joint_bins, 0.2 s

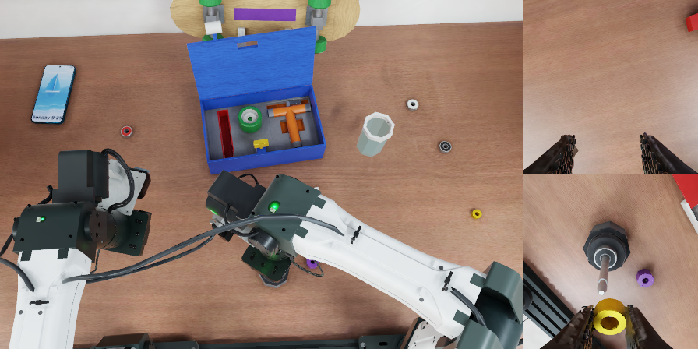R joints 56 95 84 -78 -1 -1, 168 1 161, 0 1 -100, 84 -55 -1, 18. L joints 2 66 59 -70 4 15, 218 243 171, 24 -6 -97, -24 -97 0, 42. Camera 23 20 891, 37 0 -93, -3 -100 -1

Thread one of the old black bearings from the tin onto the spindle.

128 128 128 128 128 128 0 128 128 128 128 128 128 117
